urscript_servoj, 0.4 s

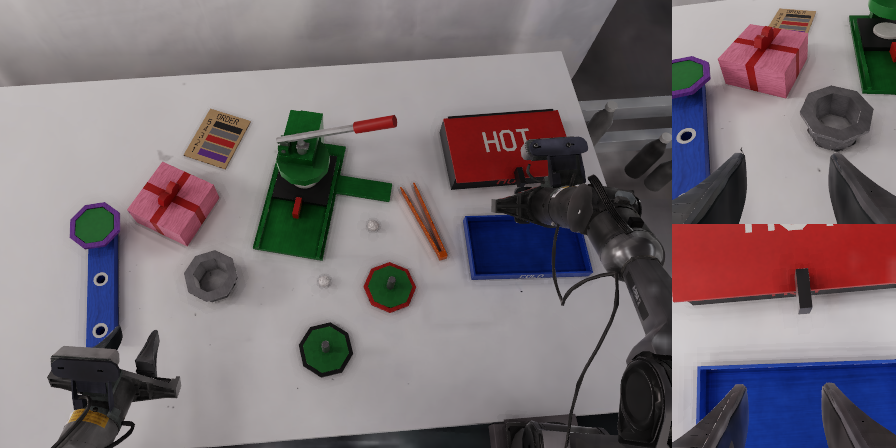R joints -4 89 -51 7 30 -13, 356 -331 118, 49 -2 -87, -5 -100 0, 37. L joints -10 14 -4 -6 22 6, 179 263 144, 87 -12 -47, -16 -99 -5, 42. Camera -3 0 860, 42 -3 -91, -7 -100 0
servoj([-0.0668, 1.5451, -0.8921, 0.1234, 0.5191, -0.2255]) # right
rq_move(165) # right
servoj([-0.1739, 0.2373, -0.0638, -0.1001, 0.3809, 0.0976]) # left
rq_move(153) # left

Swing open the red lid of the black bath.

servoj([-0.0949, 1.7932, -1.1324, 0.1420, 0.5962, -0.3221]) # right
rq_move(166) # right
servoj([-0.2402, 0.5206, -0.1833, -0.0973, 0.3814, 0.0751]) # left
rq_move(177) # left
